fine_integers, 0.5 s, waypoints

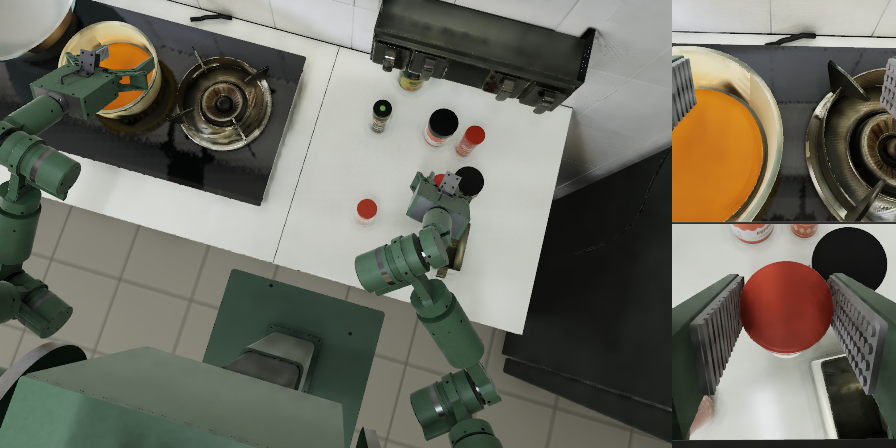R 552 -238 207, 51 -10 -86, -19 -98 0, 42. L 619 416 258, 76 -1 -65, 1 -100 3, 85. Base. Camera 275 -100 1135, 15 4 -99, 27 -96 0
55238,-23849,20690,29644,-2760,8280,4179,61908,41552,25766,28362,269,13037,8520,0,0,0

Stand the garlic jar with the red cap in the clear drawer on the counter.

48716,-29353,22002,29672,-2776,8390,3411,61899,41571,25772,28360,274,13039,8520,3,0,2
